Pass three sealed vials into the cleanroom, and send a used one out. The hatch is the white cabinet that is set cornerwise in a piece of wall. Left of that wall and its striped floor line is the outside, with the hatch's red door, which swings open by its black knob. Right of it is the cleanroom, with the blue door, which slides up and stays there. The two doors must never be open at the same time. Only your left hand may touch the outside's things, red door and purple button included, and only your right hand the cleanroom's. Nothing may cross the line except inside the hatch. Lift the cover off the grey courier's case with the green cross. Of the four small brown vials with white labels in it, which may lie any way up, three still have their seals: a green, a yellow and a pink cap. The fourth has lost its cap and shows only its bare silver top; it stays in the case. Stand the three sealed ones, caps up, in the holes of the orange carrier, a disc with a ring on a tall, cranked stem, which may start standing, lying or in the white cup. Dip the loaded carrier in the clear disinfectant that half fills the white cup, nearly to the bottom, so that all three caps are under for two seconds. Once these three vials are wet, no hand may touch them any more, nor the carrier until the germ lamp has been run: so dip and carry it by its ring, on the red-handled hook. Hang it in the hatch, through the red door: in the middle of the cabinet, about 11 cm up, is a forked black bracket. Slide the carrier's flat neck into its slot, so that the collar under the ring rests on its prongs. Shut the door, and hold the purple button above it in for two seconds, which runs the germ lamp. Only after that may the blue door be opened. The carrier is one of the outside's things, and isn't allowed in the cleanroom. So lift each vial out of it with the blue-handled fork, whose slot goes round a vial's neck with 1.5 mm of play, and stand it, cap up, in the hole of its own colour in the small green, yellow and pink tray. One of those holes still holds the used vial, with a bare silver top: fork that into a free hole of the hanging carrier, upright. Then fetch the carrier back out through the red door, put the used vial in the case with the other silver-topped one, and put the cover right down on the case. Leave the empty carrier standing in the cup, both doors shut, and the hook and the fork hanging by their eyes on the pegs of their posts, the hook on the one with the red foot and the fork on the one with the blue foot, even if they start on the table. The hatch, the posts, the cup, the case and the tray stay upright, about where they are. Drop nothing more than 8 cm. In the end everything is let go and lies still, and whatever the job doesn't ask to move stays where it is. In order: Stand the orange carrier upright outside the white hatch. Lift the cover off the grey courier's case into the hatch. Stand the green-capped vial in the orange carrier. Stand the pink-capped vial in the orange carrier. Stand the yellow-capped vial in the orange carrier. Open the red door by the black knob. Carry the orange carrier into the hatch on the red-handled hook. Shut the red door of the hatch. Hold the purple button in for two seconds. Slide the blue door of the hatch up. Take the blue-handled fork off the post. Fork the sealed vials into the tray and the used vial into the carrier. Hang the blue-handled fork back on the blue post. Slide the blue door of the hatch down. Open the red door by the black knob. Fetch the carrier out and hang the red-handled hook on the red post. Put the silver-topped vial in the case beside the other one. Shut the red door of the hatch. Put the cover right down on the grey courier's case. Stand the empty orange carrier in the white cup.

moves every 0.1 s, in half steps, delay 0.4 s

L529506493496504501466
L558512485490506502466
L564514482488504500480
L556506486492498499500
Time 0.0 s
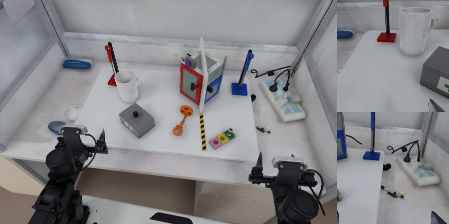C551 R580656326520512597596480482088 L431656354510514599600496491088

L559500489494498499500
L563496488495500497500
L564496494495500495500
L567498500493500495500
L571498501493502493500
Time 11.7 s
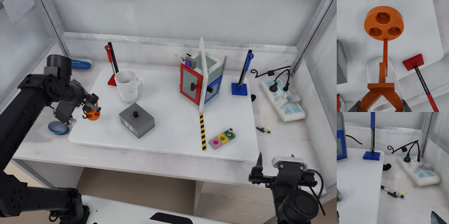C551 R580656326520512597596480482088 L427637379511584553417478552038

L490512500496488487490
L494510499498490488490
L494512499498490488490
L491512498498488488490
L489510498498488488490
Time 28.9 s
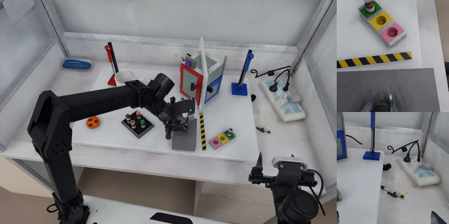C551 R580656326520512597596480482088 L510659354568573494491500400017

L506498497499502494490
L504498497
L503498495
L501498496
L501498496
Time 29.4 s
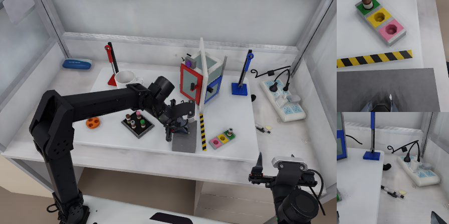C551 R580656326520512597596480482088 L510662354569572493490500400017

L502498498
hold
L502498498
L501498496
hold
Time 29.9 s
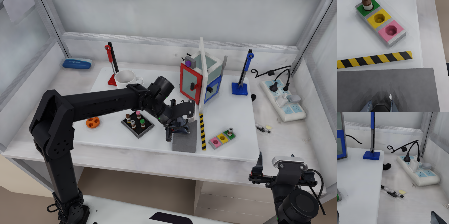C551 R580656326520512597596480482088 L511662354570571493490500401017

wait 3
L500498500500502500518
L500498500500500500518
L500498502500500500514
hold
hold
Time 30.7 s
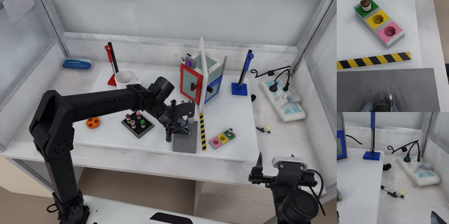C551 R580656326520512597596480482088 L511662354570571492489499401018

hold
L498502502
hold
L498504502
L484478503
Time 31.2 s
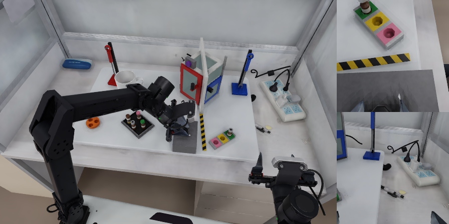C551 R580656326520512597596480482088 L511661354570571492489499401033

L470452505500496502500
L449456511500484502500
L434474518501474504500
L444496514497476505500
L444500514497474505500
L436500518497468505500
L448498518499474504500
L447498520498474502500
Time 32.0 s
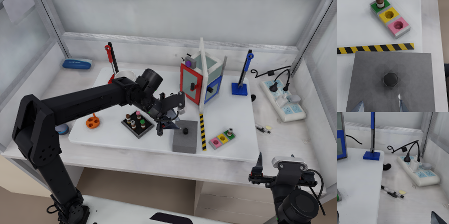C551 R580656326520512597596480482088 L502654356570572499499500400033

L437500520498470502500
L448498518498474502500
L447498520501472504500
L438500517499470504500
L446498516499474504500
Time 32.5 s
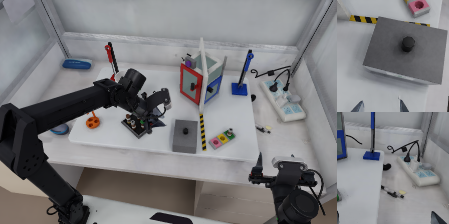C551 R580656326520512597596480482088 L487654360565575513523498403033

L448500516498474502500
L448502514496474503500
L446500516499474504500
L467502508498484502500
L474504505498488502500
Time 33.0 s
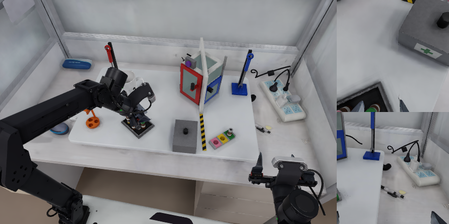C551 R580656326520512597596480482088 L476653364560576526541499409033

L472504505498488502500
L472502505498486502500
L476502504498488502500
L480502504498490500500
L482502503498490500500
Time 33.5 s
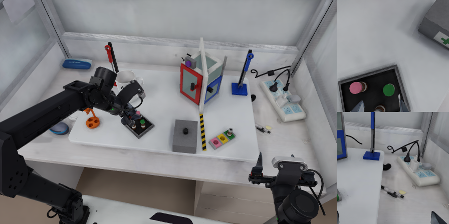C551 R580656326520512597596480482088 L467652367554577533553499415033

L482502503498492500500
L482502503498492502500
L484504501498492502500
L490502500
L496502499
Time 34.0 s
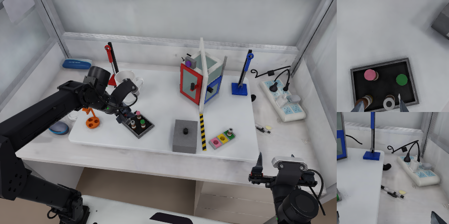C551 R580656326520512597596480482088 L462652368550578538561499420033

L498504498
hold
hold
hold
hold
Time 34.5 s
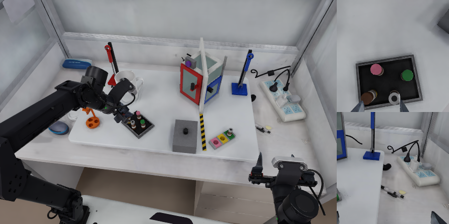C551 R580656326520512597596480482088 L460652369549578539563499422033

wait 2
L509500494511488494495
L516502489518476489495
L521500490523468484500
L520500496525464483500
L520502496525464483500
L518502499527464483500
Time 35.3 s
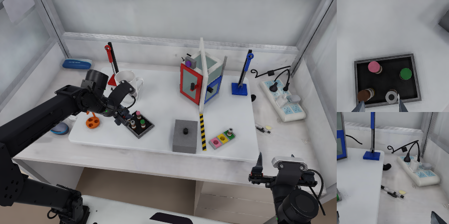C551 R580656326520512597596480482088 L461653367548577543567501425030

L516502499527464483500
L516502499527462481500
L514502499527462481500
L510504500527462481500
L507504503525464481500
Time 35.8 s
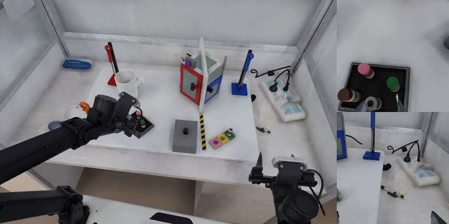C551 R580656326520512597596480482088 L467657362540560569584505446029

L503506504523468484500
L503502504520474486500
L501502504516478489500
L501502504516478489500
L498506502515480491500
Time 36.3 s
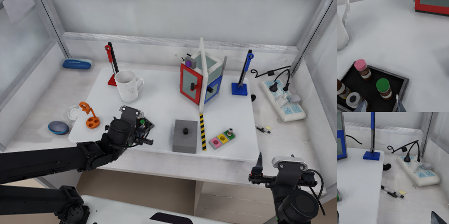C551 R580656326520512597596480482088 L471661361527543586595504468029

L498506502514480489500
L496500503511486492500
L496496503507492495500
L496496503
hold
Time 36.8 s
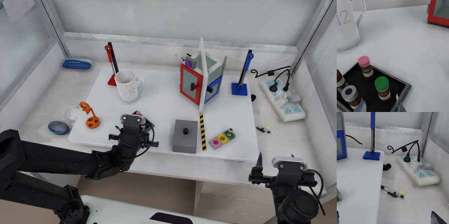C551 R580656326520512597596480482088 L472664361516531594599500483029

hold
hold
hold
hold
hold
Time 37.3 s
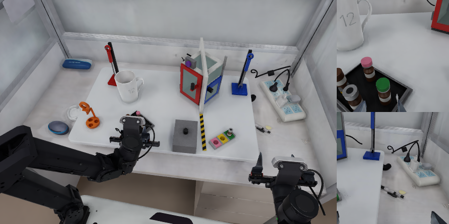C551 R580656326520512597596480482088 L472664361513527595599498487029

L503510514
L505520526
L507516525
L508508523
L510508519
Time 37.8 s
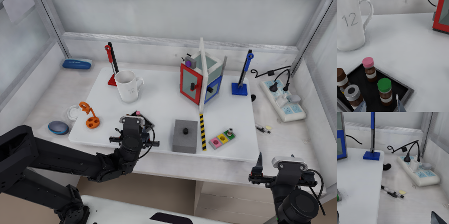C551 R580656326520512597596480482088 L472665362512527595599498488029

L509508517
L508504513
L506504513
L506506513
L506506513
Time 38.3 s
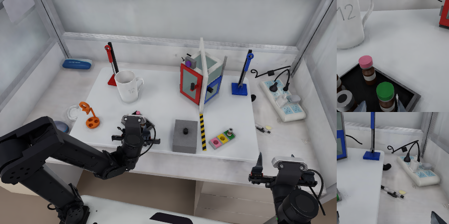C551 R580656326520512597596480482088 L472669367511528595599498489029

L508504511
L505500507
L505498505
L505498503
L504498501
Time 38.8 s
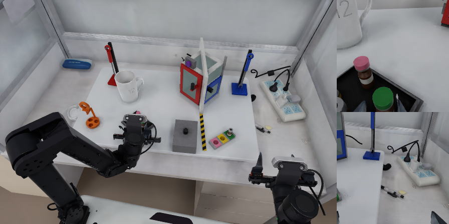C551 R580656326520512597596480482088 L473671369511527595599498489029

L504498501
L504498501
L504498501
hold
hold
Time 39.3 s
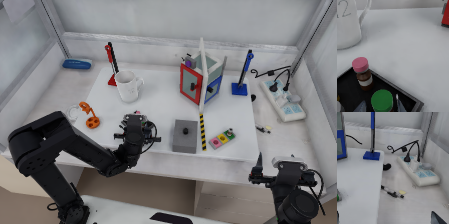C551 R580656326520512597596480482088 L473671370512527595599498489029

L500500500500498500471
L500500500500498500471
L500500500500498500485
L498502500500498502486
L498502500500498502486
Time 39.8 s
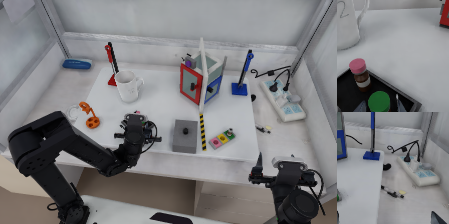C551 R580656326520512597596480482088 L473671370512527595599498488015

hold
hold
hold
hold
L502470489
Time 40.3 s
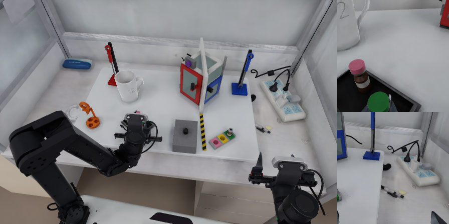C551 R580656326520512597596480482088 L473671370512527596599498488015

L506440479
L509424452500502500490
L509432427
L473460444496508503490
L438480473496514503490
L429492489497518505490
L436500495499522504490
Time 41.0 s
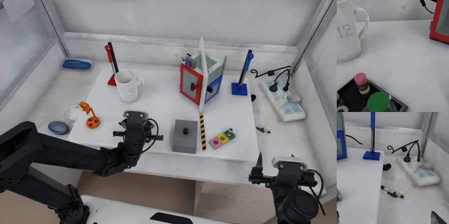C551 R580656326520512597596480482088 L476657362514526596599498486015

L437506501499524504490
L436510506499524506490
L467506500499520504490
L469508500499522504490
L452506503500524502490
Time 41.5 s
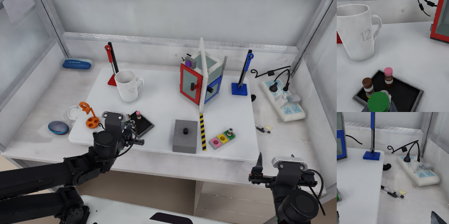C551 R580656326520512597596480482088 L461653358522526594597496478015

L438506505501524504490
L473504499500522502490
L476508500500522502490
L455510508500520502490
L441508513504522501490
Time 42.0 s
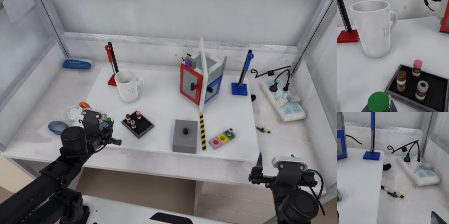C551 R580656326520512597596480482088 L445655361531527591595498469015

L473492507508520501490
L476494513511518502490
L459508520506514501490
L449516524506510501490
L470502516509512502490
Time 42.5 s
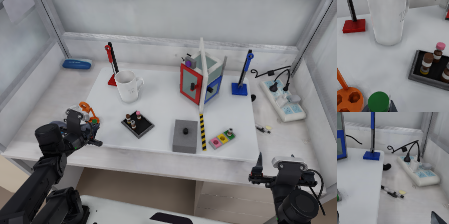C551 R580656326520512597596480482088 L432659362540530587591496459015

L478500514509510502490
L480504514508508501490
L480508514506506501490
L486502513506506501490
L490500510506506501490
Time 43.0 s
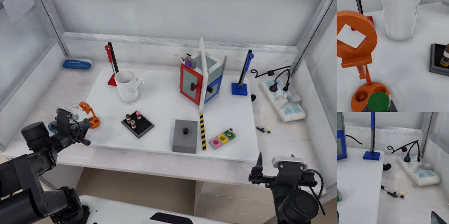C551 R580656326520512597596480482088 L421663367545529584589496454015

L493500507506506501490
L495498507506506501490
L495498507504506499490
L495498505504506499490
L495498505504506499490
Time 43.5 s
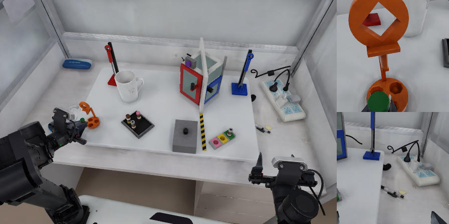C551 R580656326520512597596480482088 L416667369545529585589497454015

L500496502504506499490
L504492499504506499490
L506492499504506499490
L506492499504506497490
L508494497504506497490
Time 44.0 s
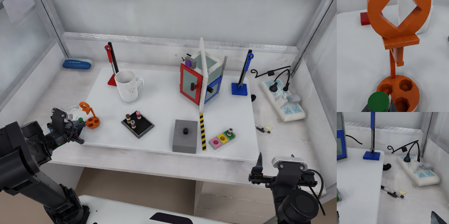C551 R580656326520512597596480482088 L414668371545529584589497454015

L508494497504506497490
L506494499
L502496500
hold
hold
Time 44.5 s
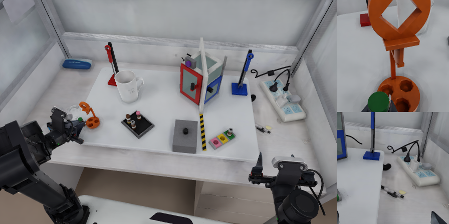C551 R580656326520512597596480482088 L414668371547528584588497452015

hold
hold
L506500513
L512500522
L508500519
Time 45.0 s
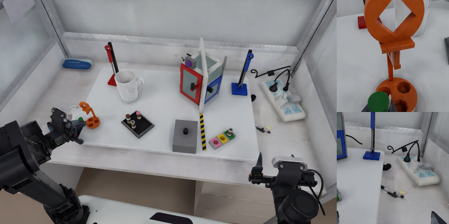C551 R580656326520512597596480482088 L415667371548527584587497451015

L503500518500496500490
L503502518
L506502519500496502490
L503502516
L503502514
L501502516
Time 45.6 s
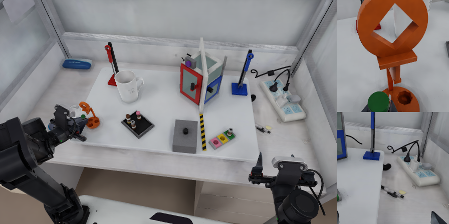C551 R580656326520512597596480482088 L417667375549526583587498450015

L503504516
L500504510
L497502505
L497500505
L496502503
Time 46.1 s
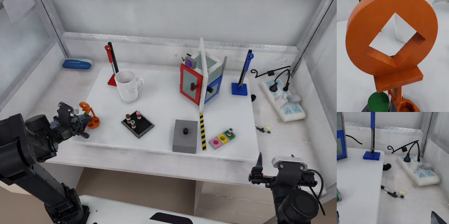C551 R580656326520512597596480482088 L419668378548526584587500450015

L496502503
L496502503
hold
hold
hold
hold
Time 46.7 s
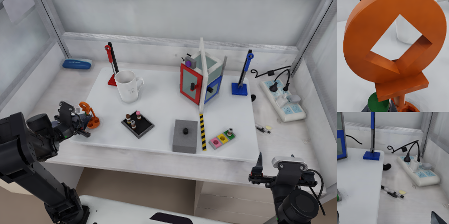C551 R580656326520512597596480482088 L419668378547526584587500451015

L502502500
L502504500502500498490
L502508500
L502512498
L502514498
L504516497
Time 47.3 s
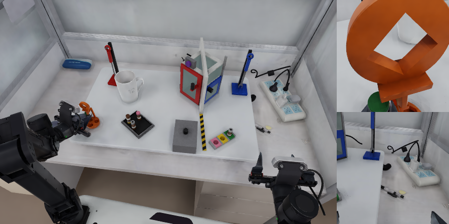C551 R580656326520512597596480482088 L418668379547526584588499452015

L504510497
hold
hold
hold
hold
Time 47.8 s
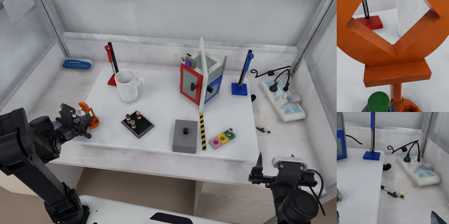C551 R580656326520512597596480482088 L419671379547526585588499452015

L500502498498502500514
L500500500498502500510
L502500500500502500506
hold
hold
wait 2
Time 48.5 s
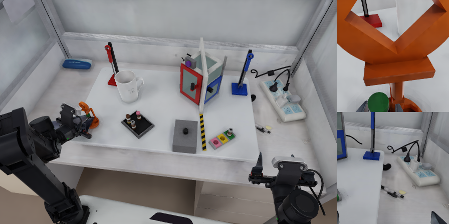C551 R580656326520512597596480482088 L419671379547526584588498452024

hold
L488498480
L476494460
L478484447489496496500
L488476443480494493500
L509484458469490487500
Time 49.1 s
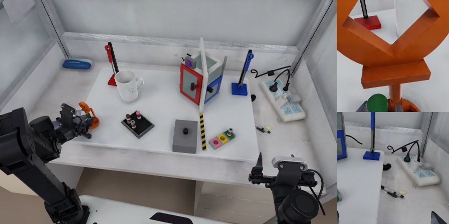C551 R580656326520512597596480482088 L419671378548526584587499451024

L526494475462486483500
L528498485458482483500
L524498487458478483500
L524500485456478484500
L524500485456476484500
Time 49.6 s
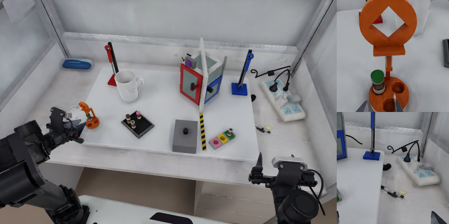C551 R580656326520512597596480482088 L417665368545535583589488457024

L526498485457474488500
L526496485457474490500
L526494485460472491500
L525494483460470493500
L525494483461468497500
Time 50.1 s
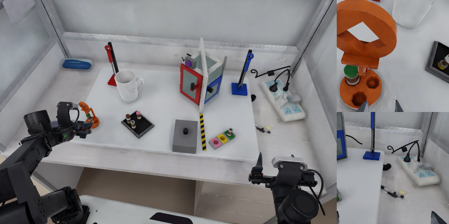C551 R580656326520512597596480482088 L424663365539553575592470474024

L525492483462468501500
L527492483462466505500
L527494483463464509500
L528496489468462512500
L529498493470460516500
